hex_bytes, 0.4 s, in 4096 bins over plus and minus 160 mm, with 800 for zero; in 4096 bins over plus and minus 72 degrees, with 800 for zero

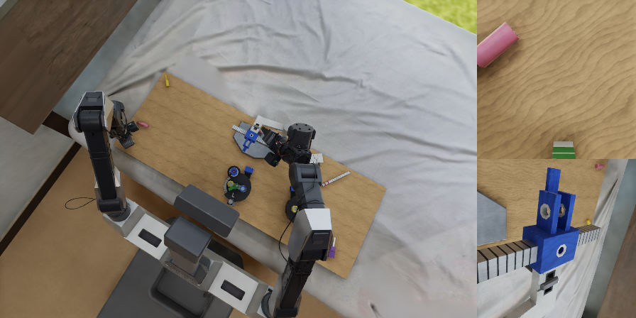R 99 888 298, -42 62 66, -70 -69 20, 34. L -472 1170 359, 0 100 0, 48 0 -88, 14. Camera 1229, 0 97 23, 100 0 0

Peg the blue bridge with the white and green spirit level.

80C8147E08157EF883A987FB7F27A9800800800FFF
